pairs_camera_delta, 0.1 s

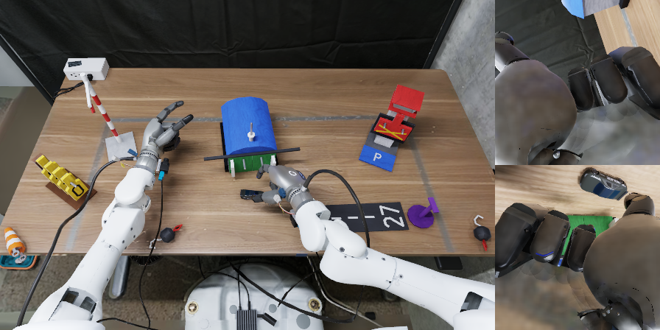R 31 66 910, -34 41 85, -27 82 -51, 55, tips -86 -132 225, -84 -198 225, -38 -138 130, -17 -140 127, 0 -150 119. L -171 -143 934, 90 -40 16, -35 -47 81, 95, tips -69 119 218, -73 232 216, -22 148 125, -2 150 121, 15 159 110. Camera 869, 0 -53 -85

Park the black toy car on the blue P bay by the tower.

R: position x=-3 y=+12 z=+22 rotation rx=-0.2 ry=+0.6 rz=+0.9 grip=-1 thumb thumb_x=+0 thumb_y=+1 thumb_z=+0
